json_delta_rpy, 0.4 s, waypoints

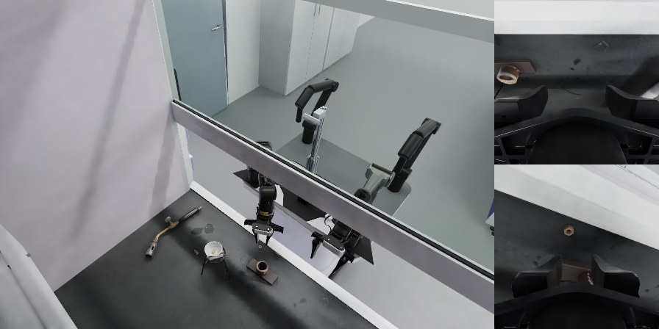R 349 55 65, 33 21 -92, -45 89 4, 34. L 307 312 153, 58 2 -81, -4 100 0, 83. Camera 889 480 1155, -53 -50 -69, -69 73 0

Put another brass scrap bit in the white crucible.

{"right": {"position": {"x": -3.8, "y": -9.8, "z": -19.5}, "rotation": {"roll": -3.4, "pitch": 1.9, "yaw": 0.0}}, "left": {"position": {"x": -0.1, "y": -0.1, "z": -0.2}, "rotation": {"roll": 0.0, "pitch": 0.1, "yaw": 0.0}}}
